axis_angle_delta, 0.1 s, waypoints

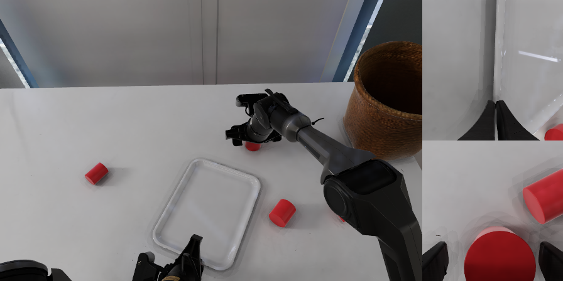R 536 -100 31, 37 4 -93, 10 -99 0, 77. L 210 56 21, 62 -27 -74, 68 -30 67, 5. Camera -13 28 730, 62 -1 -79, -2 -100 0

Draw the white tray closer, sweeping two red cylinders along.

right position: 0.0 0.0 0.0; rotation: 0.17 -0.55 -0.82 0.6; gripper: 3.8
left position: 0.0 0.1 0.0; rotation: -0.28 0.37 0.88 0.8; gripper: 2.0
